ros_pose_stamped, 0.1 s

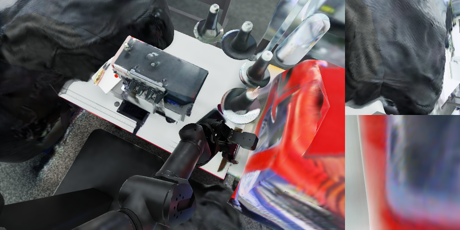R 408 -556 7, -2 -71 -70, -100 2 1, 80. L 363 334 307, 80 -20 -57, -26 -97 -2, 107. Camera 220 -345 783, 26 13 -96, 44 -90 0
right_pose: {position: {x: 0.4084, y: -0.5560, z: 0.0070}, orientation: {x: 0.649, y: -0.656, z: 0.268, w: 0.278}}
right_gripper: {position: 0.0800}
left_pose: {position: {x: 0.3635, y: 0.3344, z: 0.3067}, orientation: {x: 0.878, y: -0.120, z: 0.460, w: 0.049}}
left_gripper: {position: 0.1074}

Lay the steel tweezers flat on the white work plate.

right_pose: {position: {x: 0.4094, y: -0.5567, z: 0.0171}, orientation: {x: 0.648, y: -0.655, z: 0.270, w: 0.279}}
right_gripper: {position: 0.0724}
